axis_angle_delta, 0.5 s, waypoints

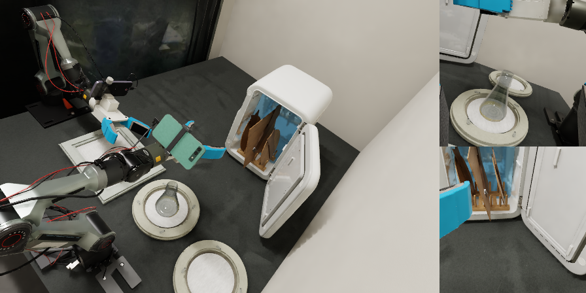R 374 -243 281, 93 25 -27, 27 -96 4, 132. L 184 -98 196, 32 -95 1, -89 -29 36, 133. Camera -44 -707 863, 52 50 -69, 83 -50 27

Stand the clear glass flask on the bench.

right position: -7.6 -1.3 -1.5; rotation: -0.34 0.92 0.21 10.6; gripper: 11.6
left position: 1.5 2.7 1.3; rotation: -0.35 0.94 0.06 18.6; gripper: 11.7
